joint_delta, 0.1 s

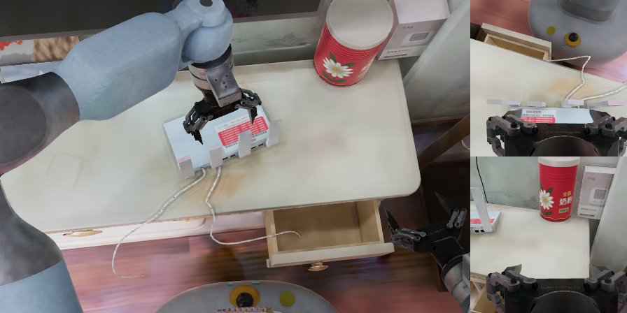R joints -111 77 72 136 18 -32 -38, 301 -339 494, 79 20 -58, 26 -97 3, 104. L joints 126 76 -82 -78 -37 -24 69, 445 13 528, -27 -11 -96, -34 94 -1, 104. Camera 122 14 1558, 26 -1 -97, -5 -100 0

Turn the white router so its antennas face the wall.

L531510513498526508466500
